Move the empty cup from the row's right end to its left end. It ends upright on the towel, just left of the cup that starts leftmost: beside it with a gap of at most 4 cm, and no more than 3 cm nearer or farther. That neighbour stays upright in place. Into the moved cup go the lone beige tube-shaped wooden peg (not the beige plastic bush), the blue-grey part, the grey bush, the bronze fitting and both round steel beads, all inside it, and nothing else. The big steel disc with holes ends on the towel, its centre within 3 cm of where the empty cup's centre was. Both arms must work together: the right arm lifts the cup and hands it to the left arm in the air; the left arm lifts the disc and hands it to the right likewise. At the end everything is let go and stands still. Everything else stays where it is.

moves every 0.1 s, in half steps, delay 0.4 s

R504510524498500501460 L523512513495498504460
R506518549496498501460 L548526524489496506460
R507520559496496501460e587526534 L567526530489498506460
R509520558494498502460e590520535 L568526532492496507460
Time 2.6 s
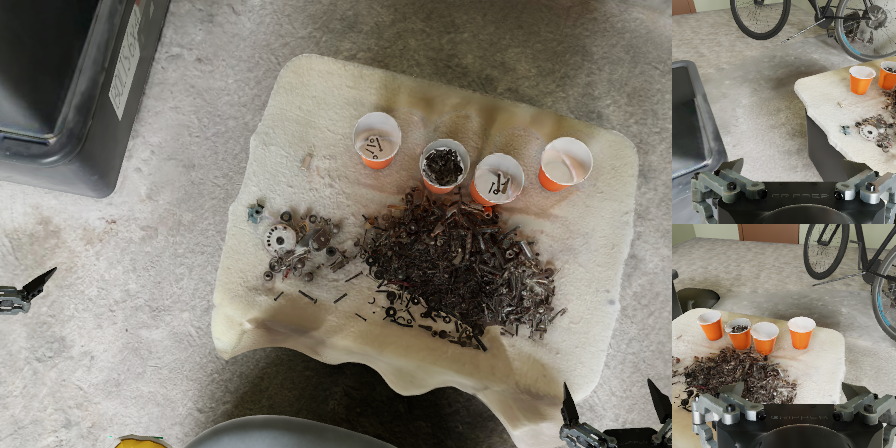C575 R583766274493554584600502507104e545731132 L400770317548558565580501440104e396743185

R508526556492498503468 L568526532490496508460e489508525
R507522559496498501480 L569526530489498506472e412440515
R508522561496498501493 L567526530490498508487
R508522561494498502500e622472537 L564550514483498512500
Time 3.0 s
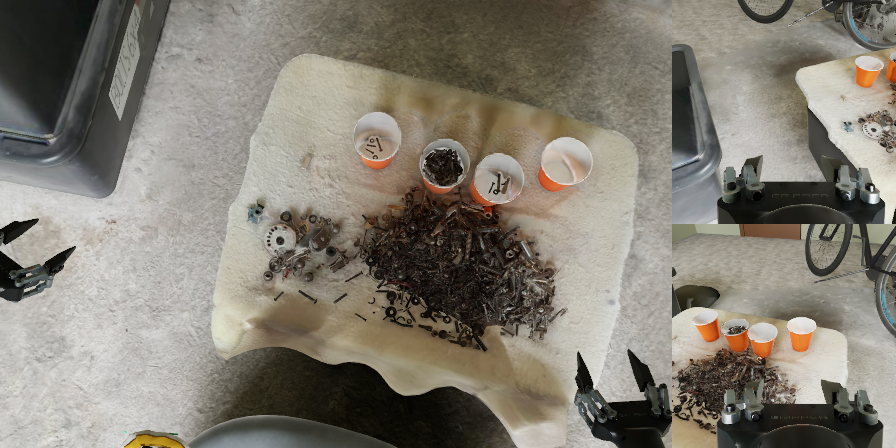C575 R585769283492556582600503508057e555735138 L407775321543565563582501443059e394743188

R510526554492496501500e620466542 L572558507479498511500e360360612
R510528554494496500500 L571554510480498511500e404400634
R511526558494498502500 L566544516485498511500
R509524558494498502500e580482562 L562536521488498508500
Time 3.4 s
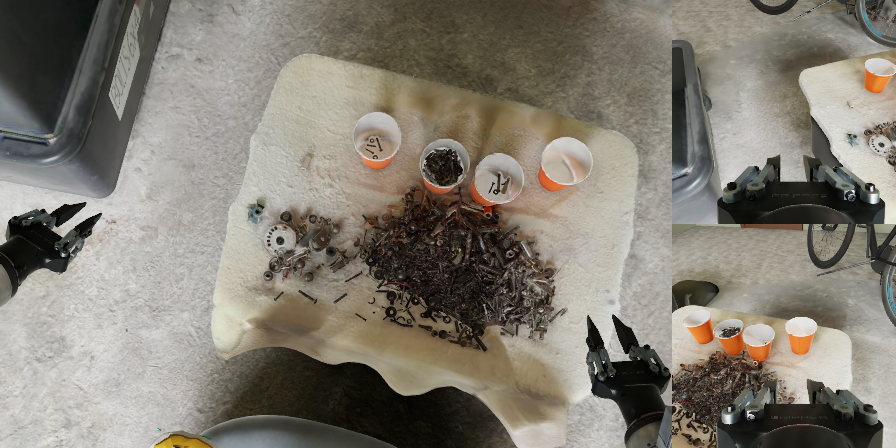C575 R586773295490559580600505508032e571739147 L418777330537569562585502447026e377730195

R511524558494498500500e572480564 L562532528490498508500e485478632
R511524558494498500500 L561532530488496508500e497484636
R511524558494498500500 L559530531488498508500
R512524559494498502500e546490569 L560528533490498508500
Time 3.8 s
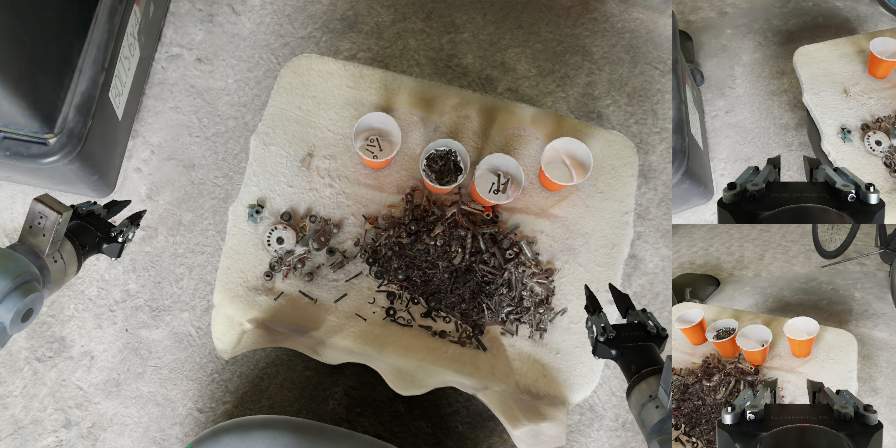C575 R588778306488562578599507510031e590735157 L431787334530578555587501450026e358712219

R513524559494498502500 L561526537490496508500e532512616
R515522558 L563526536490496508500e540510613
R511522558494498502500e532490570 L561524538492496509500
R509524558492498503500e536482575 L561526538491496510500
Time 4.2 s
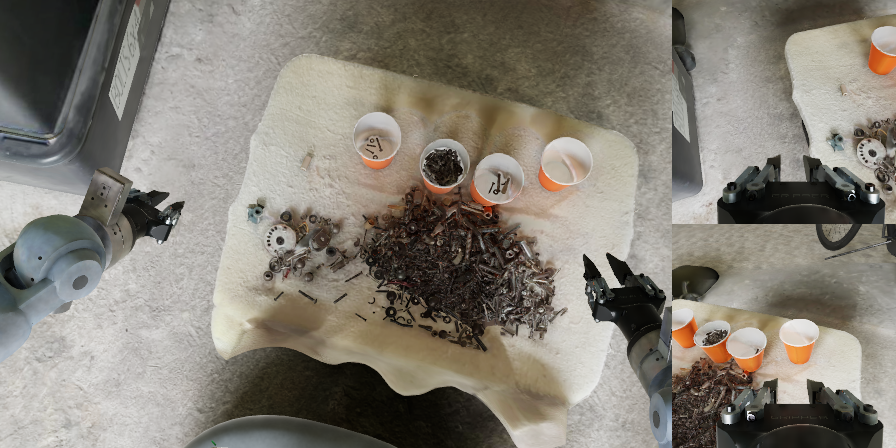C575 R589782318486565575599508512031e601733170 L443794339524584548588501453026e359711244

R518520559 L562528534490496508500e561514593
R513522559496498499500 L556526540492496507500
R510524560494498502500e517490575 L556530536490496508500
R514522561494498502500e517484575 L556530534488494508500e573508579
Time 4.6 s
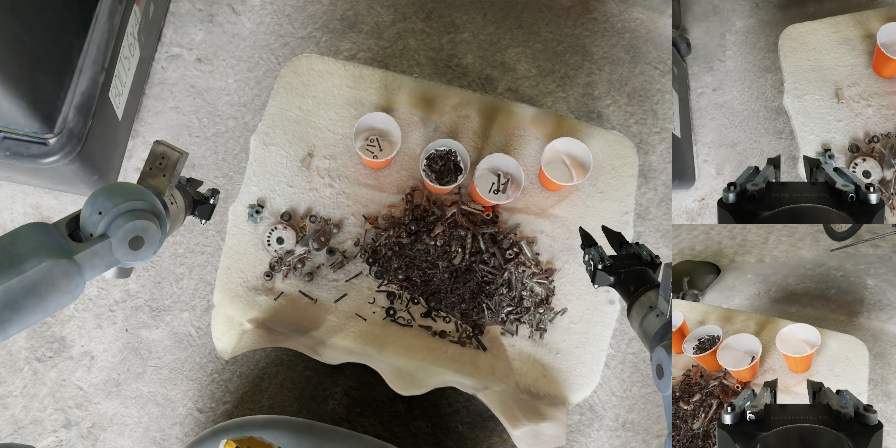C575 R590787329483568572599510513031e607732184 L455800345518589542590503457026e367715264

R517522558494498500500 L556530536491494510500
R513522559494498500500 L555528538491494510500
R510520556494500502500 L553528531490494508500e578496562
R510514537 L530516526496496506500
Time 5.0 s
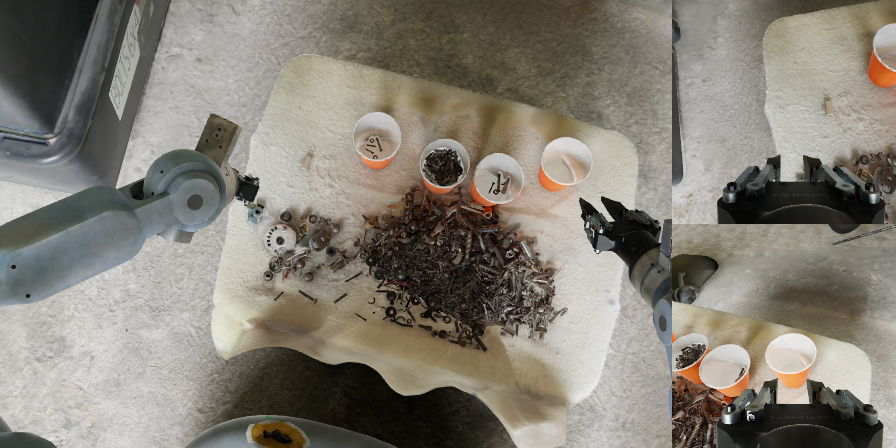C575 R592791341482570569598511514031e611731198 L467806351512593535591503460026e380719281

R509512527 L522514520496498506500
R504514526496498501500e510476537 L522518516493498504500e543482534
R503510528e514468542 L528516516495498504500e544474538
R512506523 L516510518497498505500
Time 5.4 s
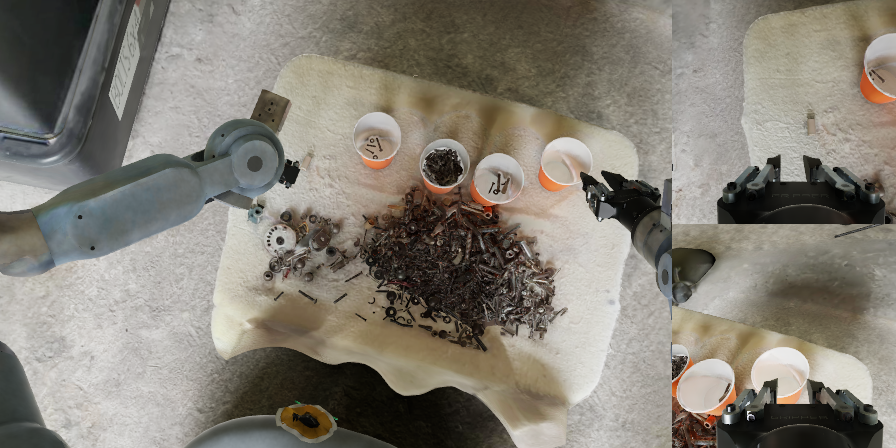C575 R594795352481572567598512515031e611730211 L478811357506595529593505463026e395720294

R510506516 L516508511
R503506514498500501500 L513508508497498503500
R502504512e510476522 L510508505e523466526
R502504512e513468521 L508506506e520456529
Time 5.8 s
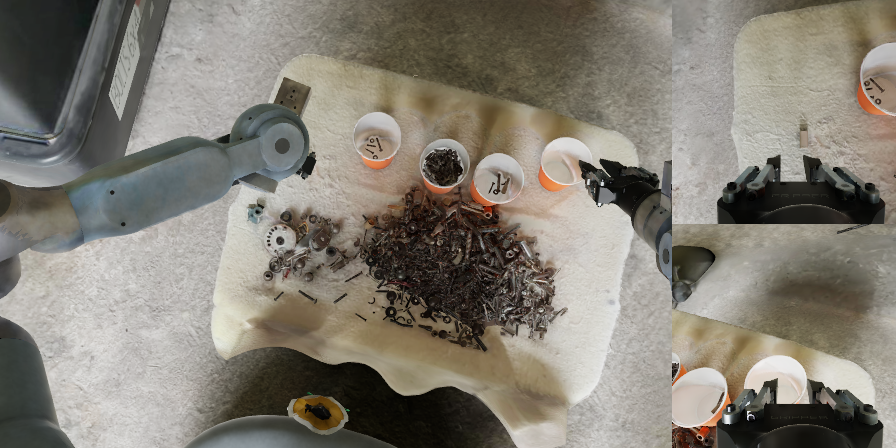C575 R595797357480573565598513515031e612727218 L483814360503597526593506464026e403717300

R507504508 L504502511
R505502509 L506504506499500503500
R503502509498500501500 L511506503
R501502508e508478516 L505504503e519468519
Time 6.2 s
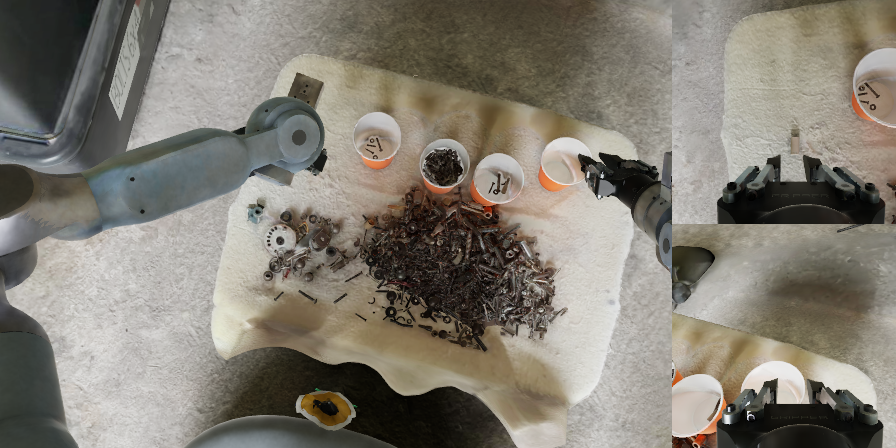C575 R595798360479573565598514515031e613725222 L486815361502597524593507465026e408715303

R501500504e510478511 Le512466517
R504500501 L497498505
hold
hold
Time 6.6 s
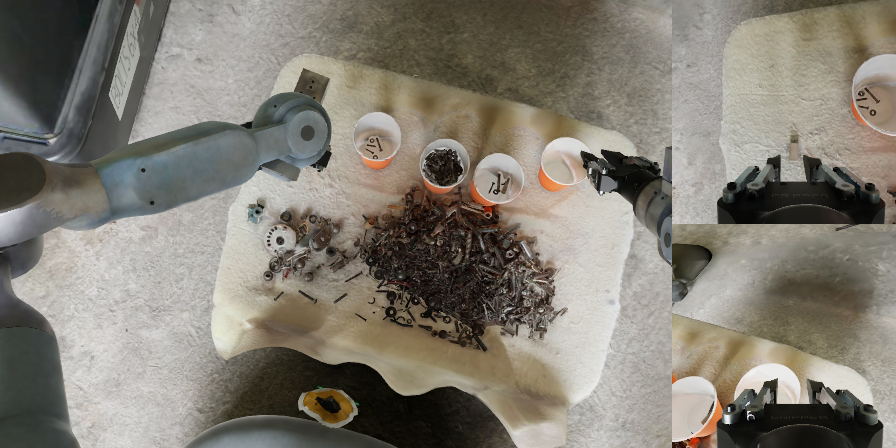C575 R595799361479574564598514515031e614723224 L487816362501597523594507465026e411712306

hold
hold
R501516502 L502514499
R499530504 L503524501
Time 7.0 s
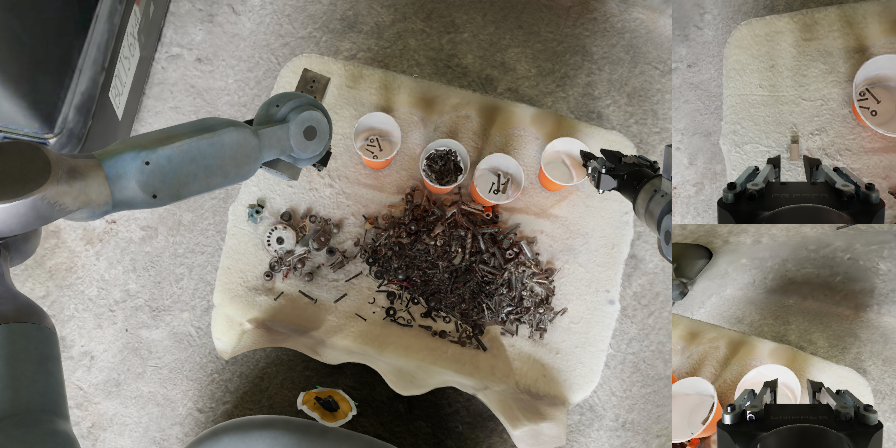C575 R596799361480574564598514515031e614721225 L487816363501597523593508465026e412708307

R499536503 L498528501
R500532500e499494515 L498524501e518484511
R500524500e503488514 L498520501e520478515
R503516501 L497512503
R503512503 L497510503
R498514501 L500510500
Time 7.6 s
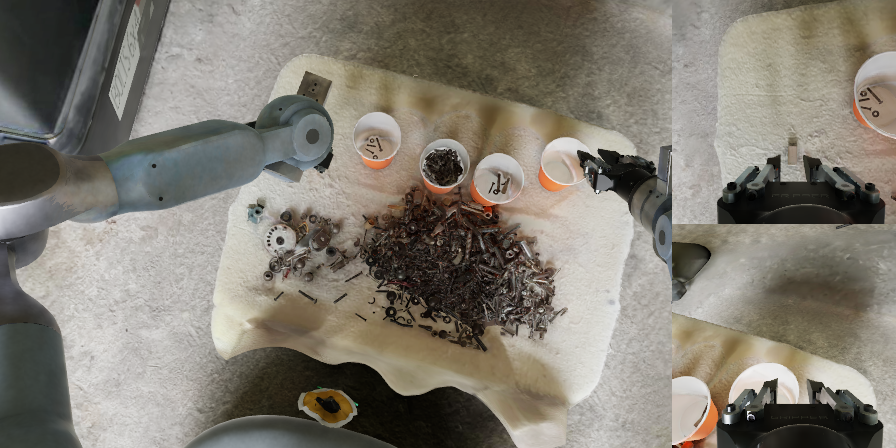C575 R595804363479574564598514515031e613722227 L488820363501597523593507465026e414709308

R498512501 L500512500e516484509
R498512501e502488512 L499512498e516480511
R497514499e502486512 L497508503
R502508499 L497504503
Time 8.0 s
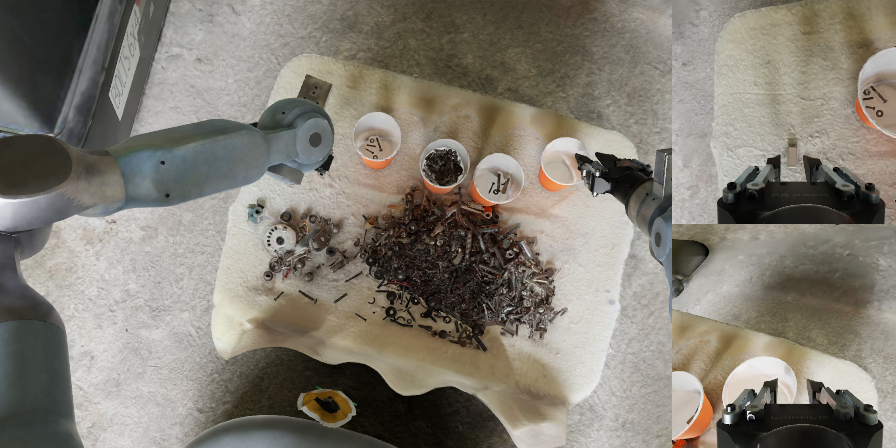C575 R596807363480574564598514515031e613720229 L488822363501597523593508465026e416706309

R504502501
hold
hold
hold
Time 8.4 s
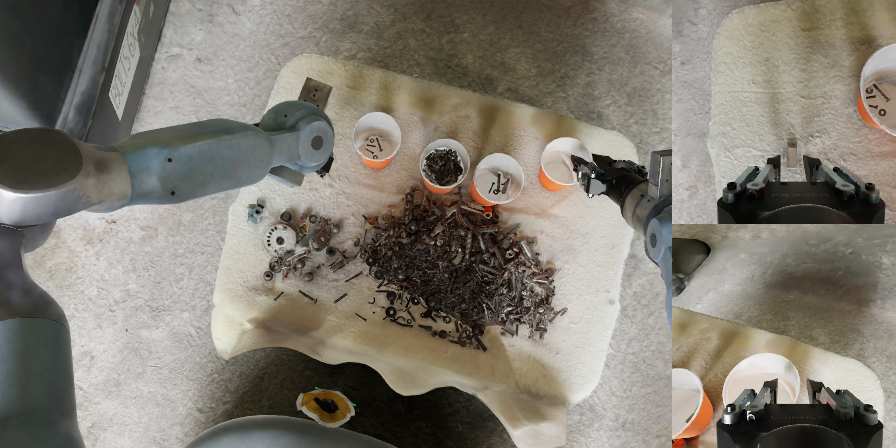C575 R595809363479574564598514515031e613719230 L488824363501597523593508465026e418704310

hold
R500500500499500498494 L500500500498500501494
R500500500499500498494 L500500500498500501494
R497500499500498500488 L500500500500498500488
R496500499498498501488 L500500500500498500489
R497500499498500501488 L499500498500500500490
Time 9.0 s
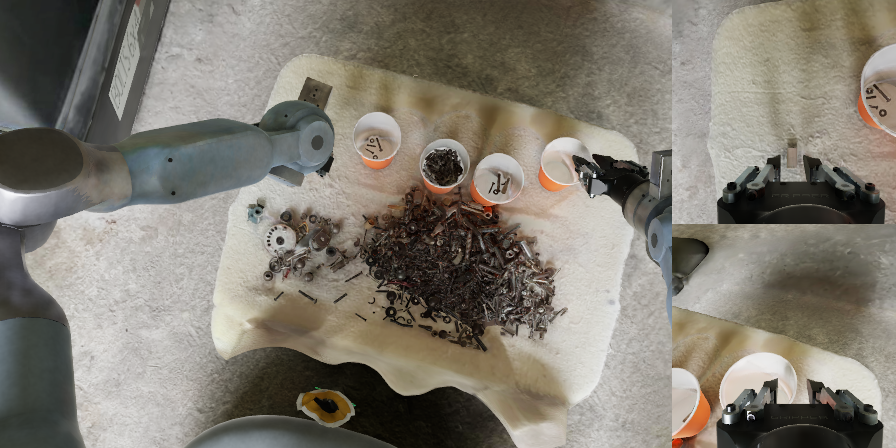C575 R596809363480574564598514515031e613719230 L487824363501597523593508465025e418704310

R500500500500500500490 L499500498500500500493
R499500498500500500492 L499500498500500500494
R499500498500500500494 L499500498500500500495
R499502498500500500495 L500500500500500500495
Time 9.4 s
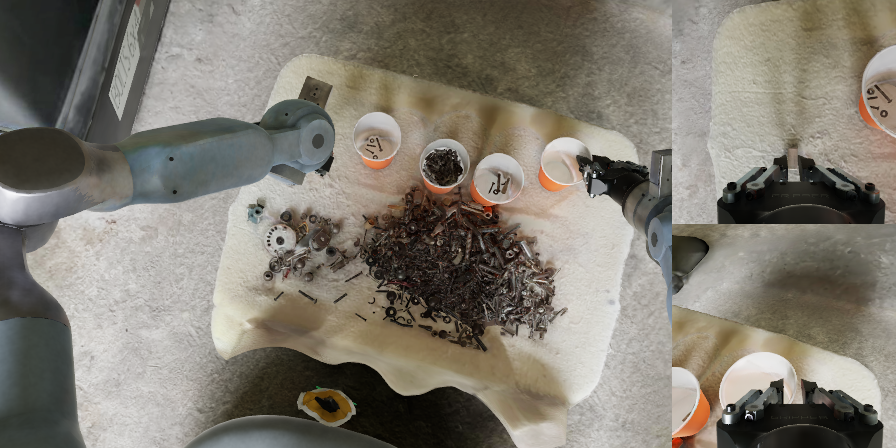C575 R596809363480575563598514515017e613719231 L487825363500597523594508466012e418704311

R499502498500500500496 L500500500500500500504
hold
hold
R499502498500500500504
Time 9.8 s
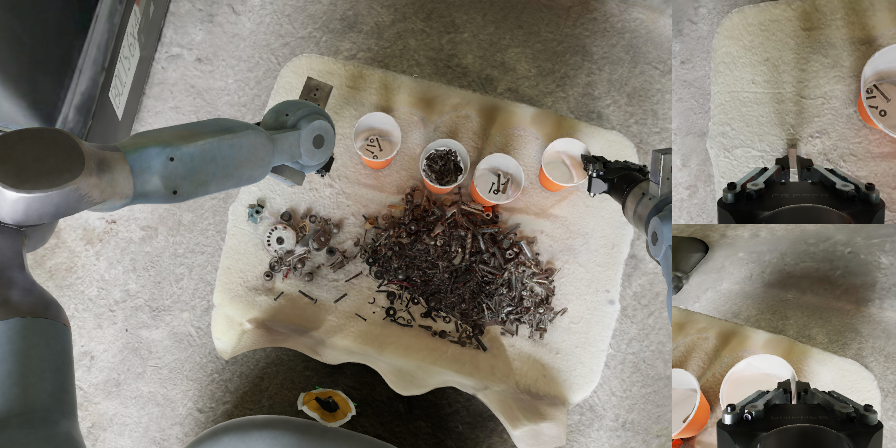C575 R596809363480575563598514515005e613719231 L488825363501597523593508465010e418704311

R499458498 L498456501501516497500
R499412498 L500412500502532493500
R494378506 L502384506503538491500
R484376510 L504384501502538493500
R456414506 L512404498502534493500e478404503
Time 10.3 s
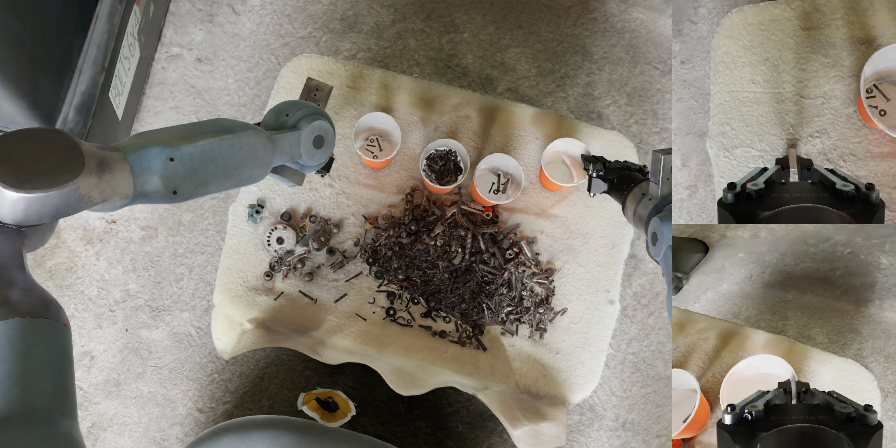C575 R596809363480575563598514515005e614718230 L488824363501597523593508463010e417703310

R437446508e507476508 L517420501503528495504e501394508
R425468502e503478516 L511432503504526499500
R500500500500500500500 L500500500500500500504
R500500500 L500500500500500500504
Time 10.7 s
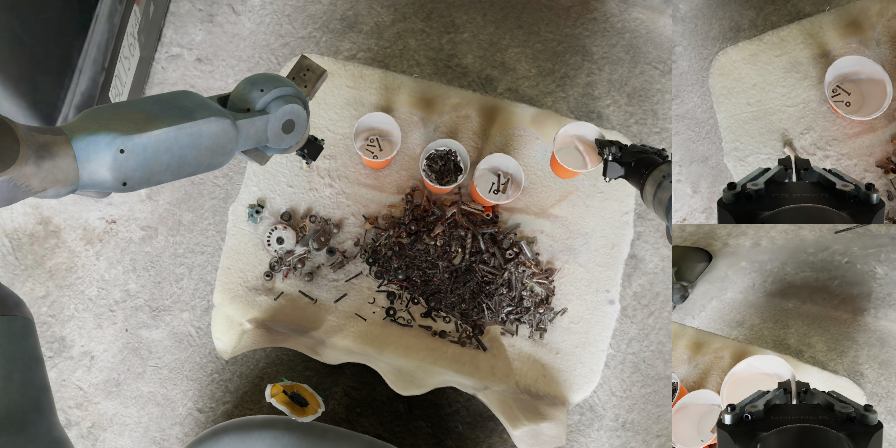C575 R595788363481575563598513514005e618712227 L488804363512597522581503441005e408690310

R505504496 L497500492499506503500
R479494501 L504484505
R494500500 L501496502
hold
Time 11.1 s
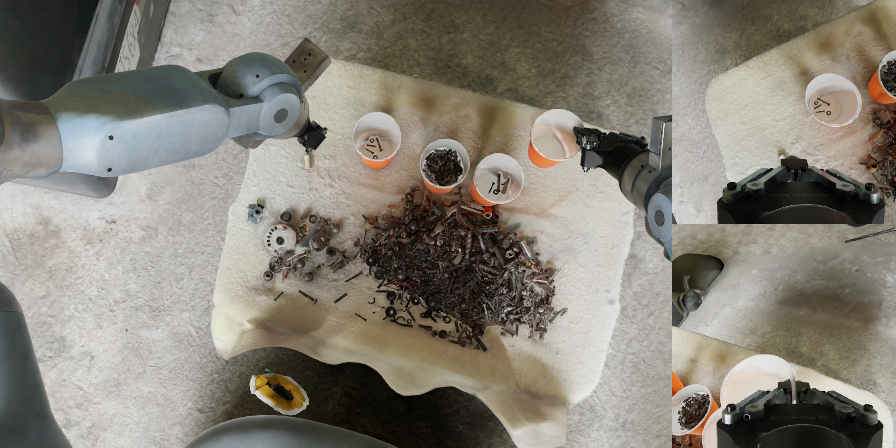C575 R588784364480574564598514514005e619709228 L491796363517596521574502433000e408677311

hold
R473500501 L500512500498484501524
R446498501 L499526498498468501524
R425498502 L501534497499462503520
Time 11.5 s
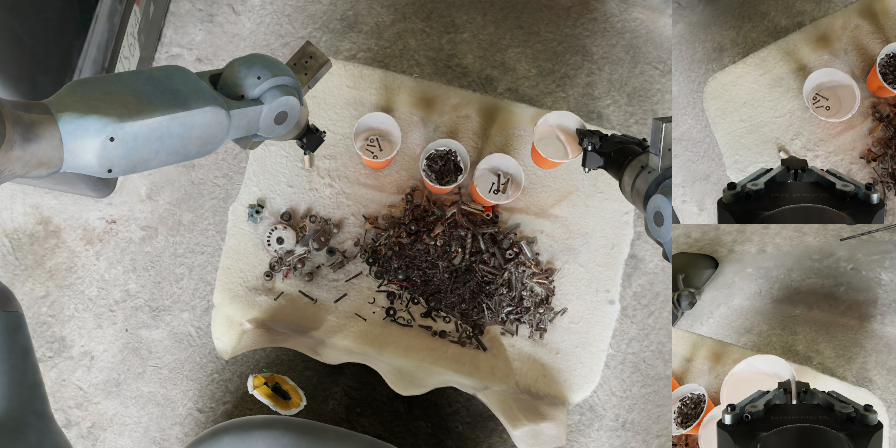C575 R587784364480575564598514514005e619709228 L491795363516596521573502432000e409677311

R427498501498496501500e496490525 L501534497497462503506e542504513
R429498501e496484527 L502532499497462503500e547502514
R432492504 L494532506498462507500
R427492503 L495534504497460505500
R429496503 L498536501497460503500
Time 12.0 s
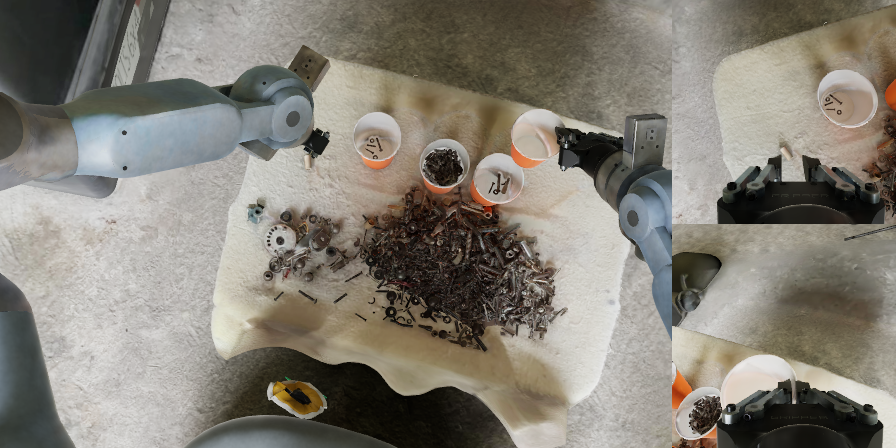C575 R577784364481575563598514513005e617711230 L490800362511597522586502450024e412680312

R427498503e489490531 L500534500497462503500
R429498503e491484535 L500532500497462503500e511570496
R432494504 L501532502497460503500e506582492
R435494503500496500500 L503534497496462501500
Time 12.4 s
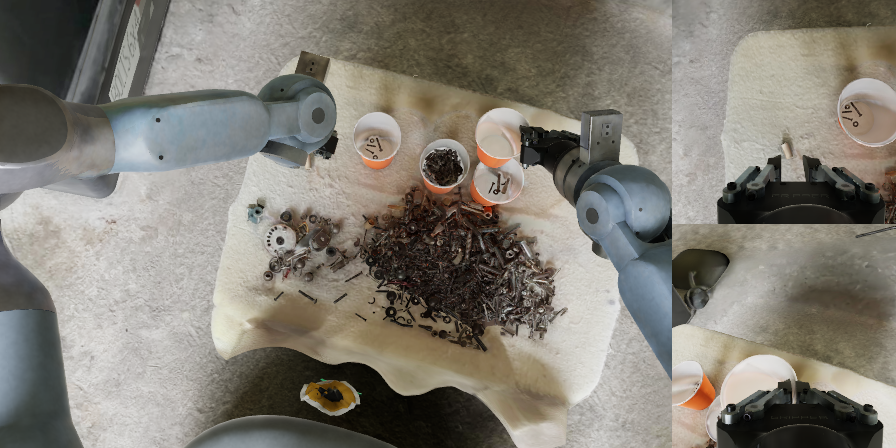C575 R564783365481576563598514514005e616710236 L490806362502598522597504476024e419684314

R456496502 L504520499498476501500
R473496501e498478520 L503524501500490500500e501550489
R479496501e501472521 L497532505e495558485
R478494503 L497538497
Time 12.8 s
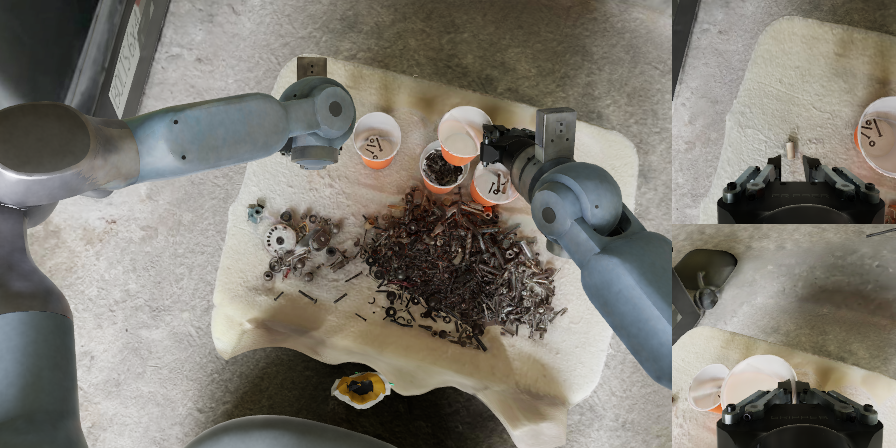C575 R551783365480575563598514514005e613709242 L489813362493598519600506504024e422695313

R482496502 L496528501
R485498501 L501520504e503532491
R487498500e501476515 L501518502e500536487
R487498500e501470515 L499516498
